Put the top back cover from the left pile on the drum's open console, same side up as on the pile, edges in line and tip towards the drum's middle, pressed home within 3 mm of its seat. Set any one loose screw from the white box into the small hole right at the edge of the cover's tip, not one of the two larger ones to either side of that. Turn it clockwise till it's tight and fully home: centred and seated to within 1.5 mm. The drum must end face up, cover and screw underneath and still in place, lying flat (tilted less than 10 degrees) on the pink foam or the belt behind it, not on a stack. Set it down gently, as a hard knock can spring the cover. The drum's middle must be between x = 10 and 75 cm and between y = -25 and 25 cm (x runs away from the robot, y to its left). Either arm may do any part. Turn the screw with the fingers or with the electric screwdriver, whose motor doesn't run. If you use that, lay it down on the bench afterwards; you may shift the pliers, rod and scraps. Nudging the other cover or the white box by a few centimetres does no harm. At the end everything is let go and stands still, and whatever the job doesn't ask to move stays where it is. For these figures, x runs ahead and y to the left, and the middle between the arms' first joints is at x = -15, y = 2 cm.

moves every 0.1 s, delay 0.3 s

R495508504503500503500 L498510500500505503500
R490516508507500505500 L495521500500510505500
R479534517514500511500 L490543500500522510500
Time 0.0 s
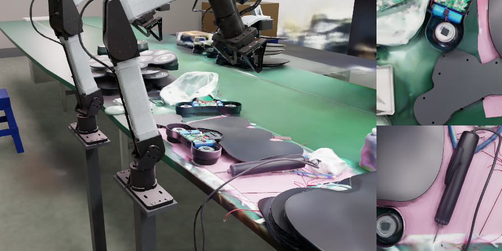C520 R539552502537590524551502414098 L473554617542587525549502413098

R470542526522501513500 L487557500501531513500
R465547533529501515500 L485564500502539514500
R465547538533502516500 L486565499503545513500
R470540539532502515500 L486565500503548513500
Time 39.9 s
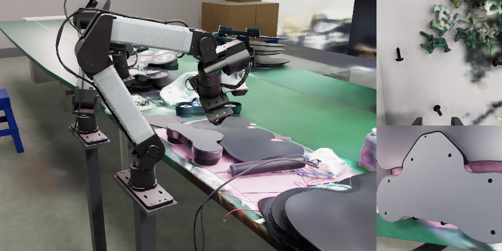C520 R519587518505575565537559429098 L437624663508598520554512416017

L500519500
L500522498497501501500
L499525496496501501500
L499527494495501501500
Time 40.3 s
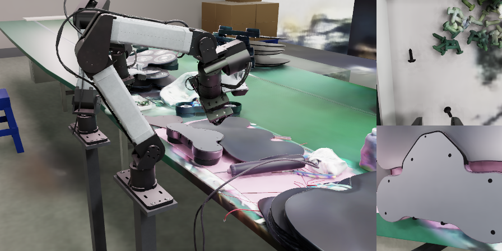C520 R519587518505575565537559429098 L437623665509597522554514417017

L498529491494501501500
L498529489494501502500
L498529488493501502500
L498528488493501502500
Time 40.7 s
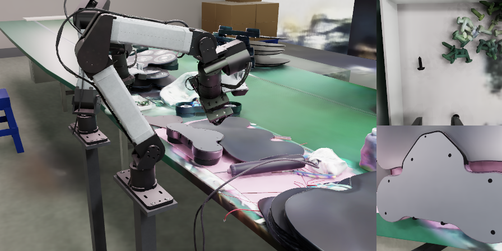C520 R519587518505575565537559429098 L437624667509596525554516418017

L498527488493501502500
L498526488493501502500
L498526488493501502500
L498526488493501502500
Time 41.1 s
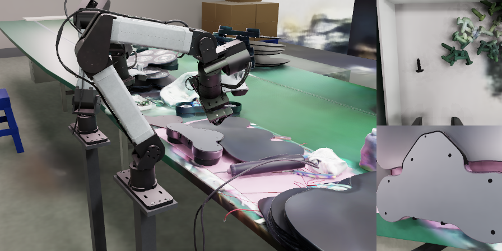C520 R519587518505575565537559429098 L437625667509596525554516418017

L498526488493501502500
L498522489494501501500
L499512493497501501500
L500503499
L500503499
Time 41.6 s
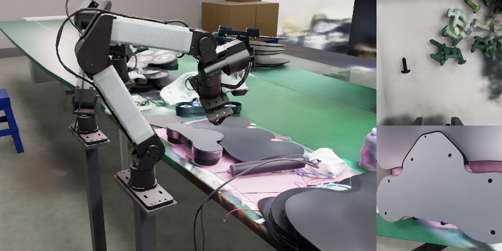C520 R519587518505575565537559429098 L436629665508598520554513417017

L500502499
L500501499
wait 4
L499501499500500500484
L499501499500500500484
L499500499500500501495
hold
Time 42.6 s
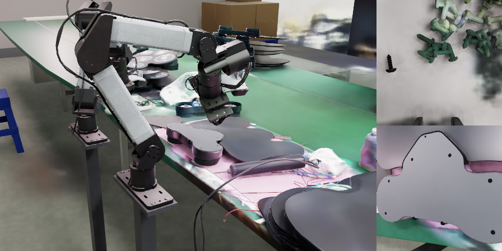C520 R519587518505575565537559429098 L436630664508598519554512416011

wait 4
L499498499
L499496499
L499491499
L499487499
L499481500
L499475501
L499475501
L499475503
L500476505
L500476507503499500496
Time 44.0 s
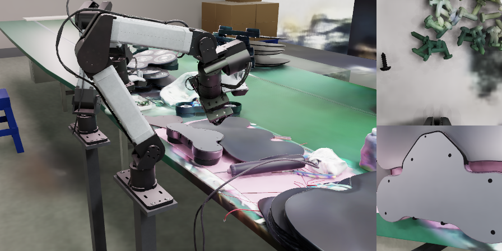C520 R519587518505575565537559429098 L436630663508598518553511416005

L500476508504499500496
L500476508504499500496
L500480506504499500496
L500486503
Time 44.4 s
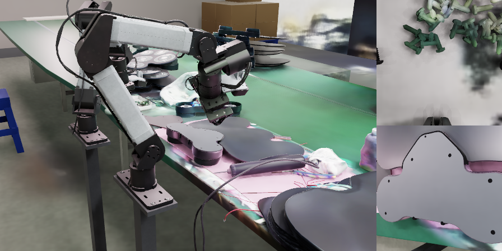C520 R519587518505575565537559429098 L436629663508598516553510416005

L499494501
hold
hold
hold
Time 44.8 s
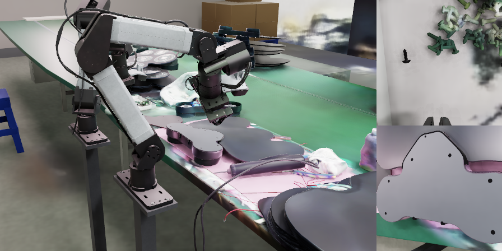C520 R519587518505575565537559429098 L437624664509598520553512416005

hold
L507501494499510499496
L513501488497520499496
L523502477495537498496
L532502467492550497496
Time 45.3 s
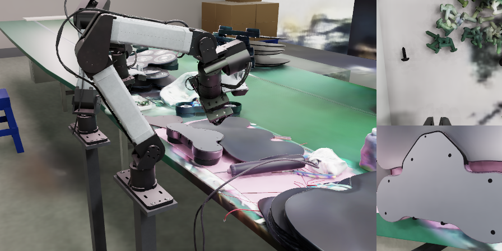C520 R519587518505575565537559429098 L437624664508598519553512416005

L540501461491559497496
L542500457489562497496
L536502463490555497496
L529507467491547497496
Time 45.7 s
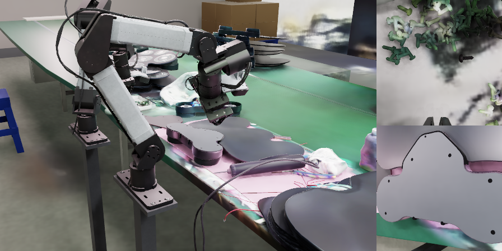C520 R519587518505575565537559429098 L441624659512599512525509404005

L517517474491531497496
L509524480491519498496
L504524484492510498496
L503521486492506498496
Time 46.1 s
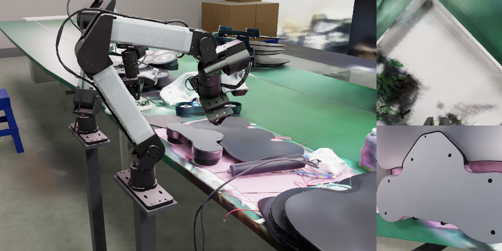C520 R519587518505575565537559429098 L451623652515599501475505403005

L503518487493504498496
L503518487493503498496
L503517487493503498496
L503518487493503498496
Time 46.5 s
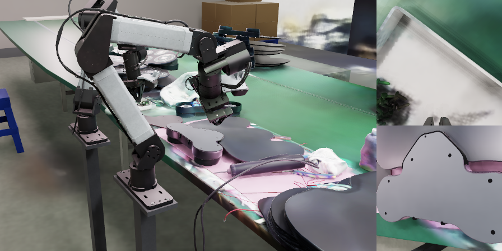C520 R519587518505575565537559429098 L452624650515599499466504406005

L503516488494502499496
L502510492496502499496
L502503497
L502500500
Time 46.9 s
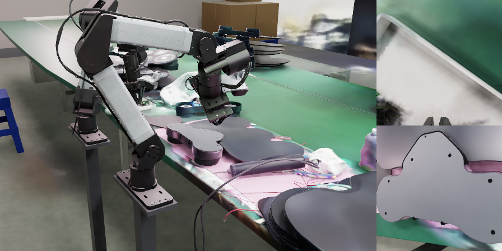C520 R519587518505575565537559429098 L452627648516599495464501407005

hold
hold
hold
hold
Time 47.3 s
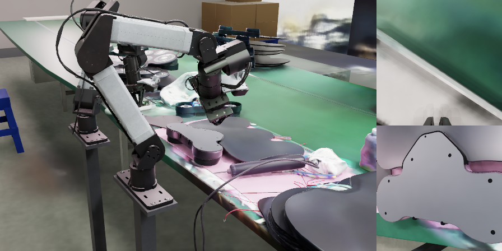C520 R519587518505575565537559429098 L453628647517598492463499407005

L500502499
L500503500
L500504500
L499505499
L499505499
L499504499
L499503500
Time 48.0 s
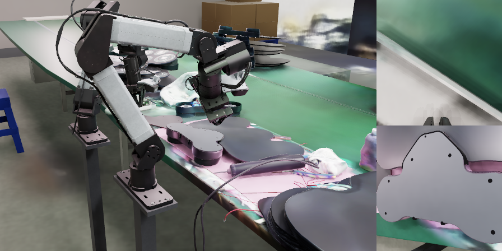C520 R519587518505575565537559429098 L453629647517598492463499407005

L499502500
L499502499499499501514
L499502499499499501512
L499501499499499501510
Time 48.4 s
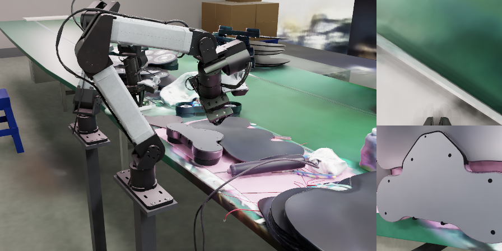C520 R519587518505575565537559429098 L453630647517598492463499407005

hold
hold
hold
hold
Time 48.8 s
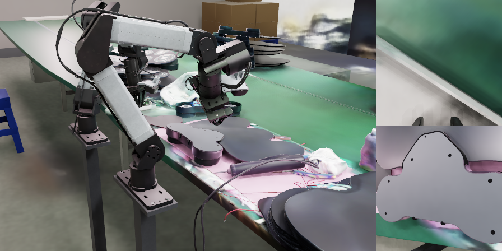C520 R519587518505575565537559429098 L453630647516598492463498407016

L499499500
L499495500
L499491500
L499485500
L499479501
L500480503503493505500
L500482505505487509500
L499485505507477517500
L497485507508469523500
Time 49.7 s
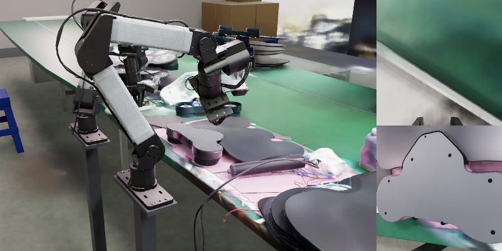C520 R519587518505575565537559429098 L453629646516598490463496407016

L495484510509469522500
L493485510507472520500
L489491507505480514500
L488495505502487510500
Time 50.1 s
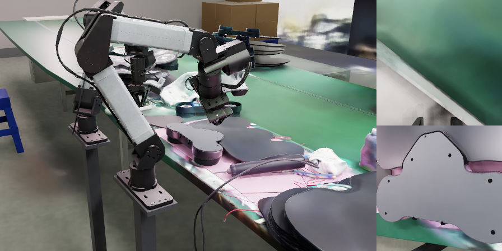C520 R519587518505575565537559429098 L455628645502600494481494402016

L490496503502493507500
L493495503502496505500
L495495504502497504500
L496495504502498503500
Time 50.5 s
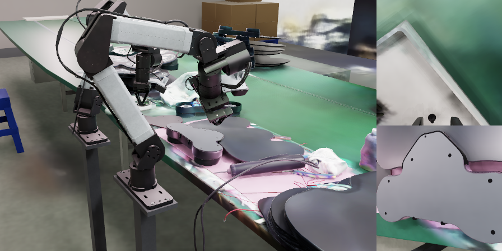C520 R519587518505575565537559429098 L454626646492600497499497400016

L497495504
L498497504
L499498502
hold
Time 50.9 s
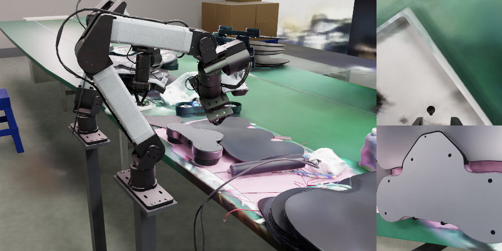C520 R519587518505575565537559429098 L453626647489599498502498400016

hold
hold
L500502501500502499500
L500504501500504499500
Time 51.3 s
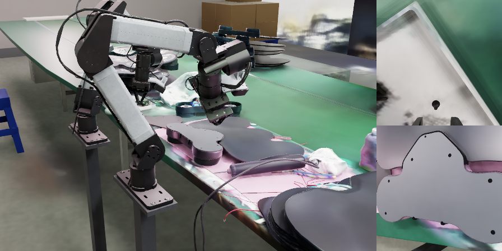C520 R519587518505575565537559429098 L453625647488599498502499400016

L500507502500504500500
L501510503500504499500
L501512503500503499500
L501513503500503499500
L501513503501503499500
L500513502501503499500
L499513500
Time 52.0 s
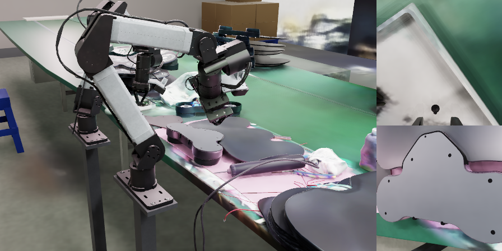C520 R519587518505575565537559429098 L453627647488599497501498400016

L498513498
L498512497
L498511498
L498510499
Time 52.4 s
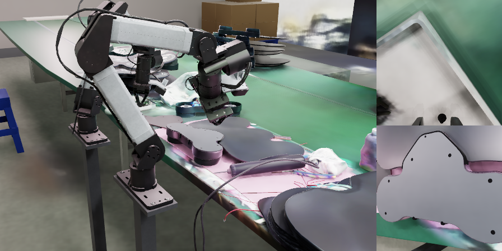C520 R519587518505575565537559429098 L453628648488599499501499400016

L498510498
L498510498
L498509498
L498507498
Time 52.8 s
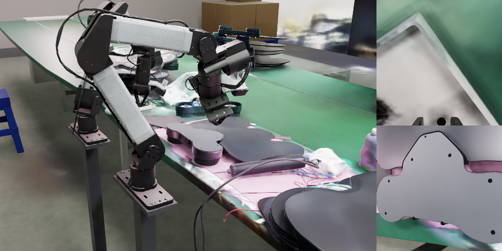C520 R519587518505575565537559429098 L453629648489599499501499400016

L500504500
hold
hold
hold
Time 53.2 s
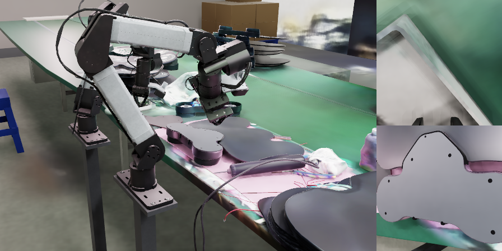C520 R519587518505575565537559429098 L453631647488599498499498400016

hold
L501500500
L501499500
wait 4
L500499500500499499484
L500499500500499500484
L500499498499500500495
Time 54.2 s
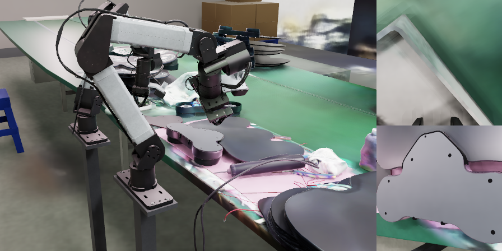C520 R519587518505575565537559429098 L453631647488599498498498400016

L500499497
L500497498
L499495498
L499490498
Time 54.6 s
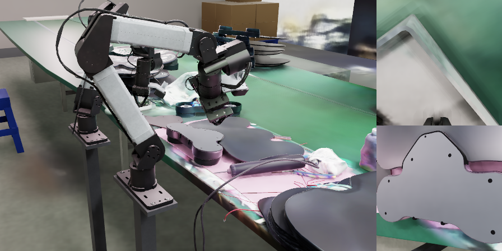C520 R519587518505575565537559429098 L453631648488599500498500400005

L500485498
L500480498
L500474498
L501474501
L503476504
L503479504503500498496
L503480505503500498496
L504480505503500498496
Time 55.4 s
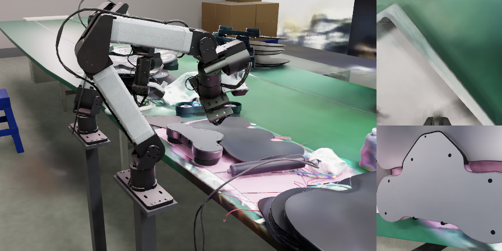C520 R519587518505575565537559429098 L452629646486599496498496400005

L504480505503500498496
L504482505503500498496
L502487503503499498496
L501494501
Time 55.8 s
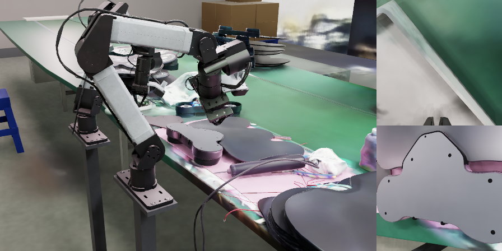C520 R519587518505575565537559429098 L452628647486599497498496400005

hold
L500502499
L500502500
L500502500
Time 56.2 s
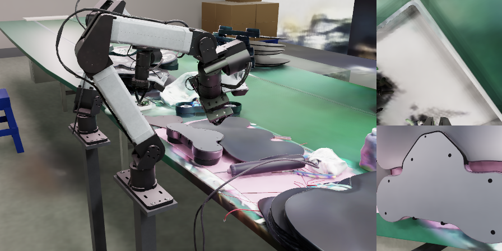C520 R519587518505575565537559429098 L452624648488599499498499400005

L501502500
L501502500
L501502500
L500502500
L500502500
hold
L501502500
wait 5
L503494495499501499496
L507487489
L518474474499505495496
L529461459498508490496
L542457443496513482496
L547463432493515477496
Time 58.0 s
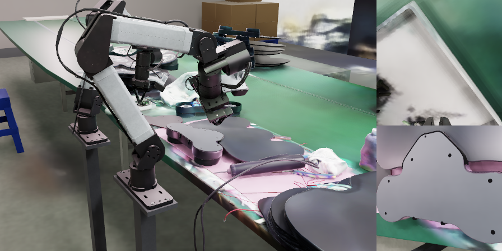C520 R519587518505575565537559429098 L453623647489599499498498400005

L549475426489515475496
L552481425487515473496
L555485426486514471496
L559486429487513468496
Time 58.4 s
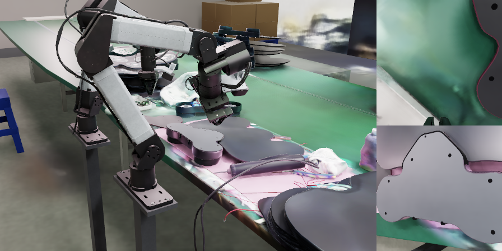C520 R519587518505575565537559429098 L467611632507600499484500401005

L563490431486511466496
L565492432486509465496
L567495433484507464496
L569494434484506462496
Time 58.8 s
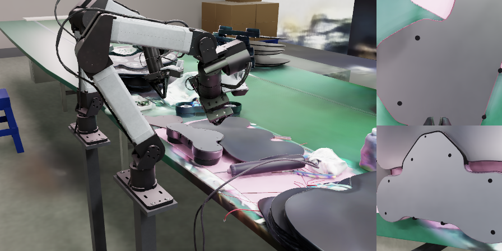C520 R519587518505575565537559429098 L484609605532593480465491407005

L570490438484505462496
L570485442485505461496
L565483453487504464496
L558487461489503470496
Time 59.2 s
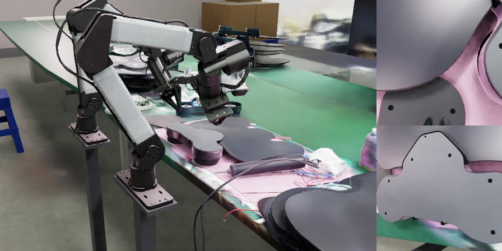C520 R519587518505575565537559429098 L498613584548579463456486411005

L548493471492501477496
L541495476495500482496
L533497483497500486496
L527499487499499489496
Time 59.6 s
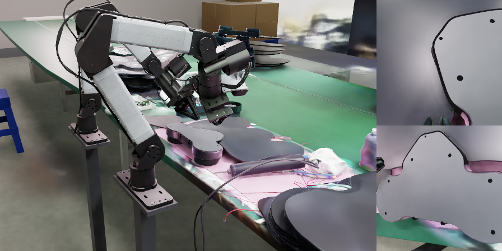C520 R519587518505575565537559429098 L514615566565558451449486415005

L520498494500498491496
L515495499501498492496
L512493503502498493496
L509495503502498494496
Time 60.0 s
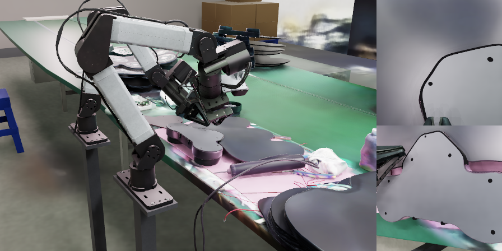C520 R519587518505575565537559429098 L520616561567553448447486417005

L508496503502498495496
L508496503503499495496
L507497502502499496496
L505498501502500497496
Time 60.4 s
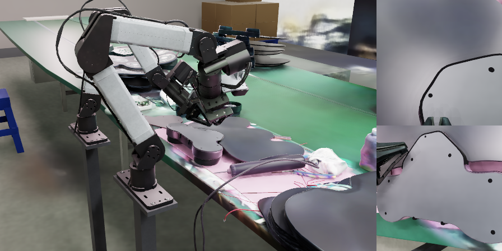C520 R519587518505575565537559429098 L522616560569551448447487416005

L503499501
L502499500
hold
hold
